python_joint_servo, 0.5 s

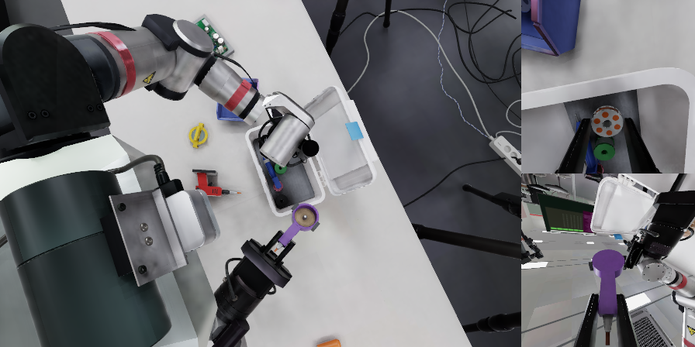R joints -14 -45 80 -101 -64 -73 29, 210 -81 261, 88 44 21, -41 90 -16, 20. L joints -52 31 -60 -79 37 76 -44, 317 147 50, 4 13 -99, 97 -25 0, 44. Camera 182 -23 918, 6 14 -99, 91 -40 0
right.servo_j([-0.237, -0.790, 1.403, -1.762, -1.115, -1.272, 0.503])
right.gripper.move(0.020)
left.servo_j([-0.911, 0.542, -1.043, -1.385, 0.648, 1.330, -0.763])
left.gripper.move(0.044)

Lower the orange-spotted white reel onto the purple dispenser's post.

right.gripper.move(0.000)
left.servo_j([-0.916, 0.574, -1.027, -1.460, 0.666, 1.379, -0.782])
left.gripper.move(0.000)
